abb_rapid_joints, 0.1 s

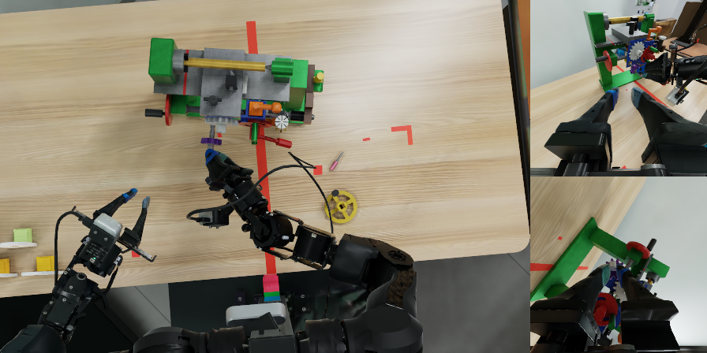R joints 26 13 -72 82 -73 19 -27, 335 88 160, 79 49 -37, 7 53 85, 9. L joints 33 -84 21 99 -55 -11 -39, 263 217 226, 78 -57 -25, -59 -81 0, 21. Camera 175 0 1470, 8 -1 -100, -9 -100 0
T_ROB_R: MoveAbsJ [25.6,12.6,-71.9,81.6,-72.9,19.4,-26.6], vmax, fine, tool0;
T_ROB_R: g_MoveTo 8.9;
T_ROB_L: MoveAbsJ [32.9,-83.6,21.2,99.2,-54.7,-10.8,-38.9], vmax, fine, tool0;
T_ROB_L: g_MoveTo 20.7;

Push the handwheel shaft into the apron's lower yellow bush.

T_ROB_R: MoveAbsJ [26.0,14.3,-71.1,83.6,-71.5,20.3,-24.4], vmax, fine, tool0;
T_ROB_R: g_MoveTo 0.0;
T_ROB_L: g_MoveTo 21.6;
